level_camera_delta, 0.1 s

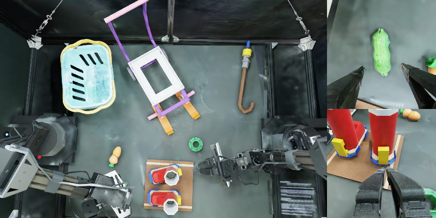R 109 797 -107, -91 34 -23, -24 0 97, 0. L -186 807 -190, -31 94 -14, -40 0 91, 54. Camera 866, -1 99 15, 100 1 0

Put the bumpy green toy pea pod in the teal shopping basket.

R500500500500500500500 L492517496500496500499
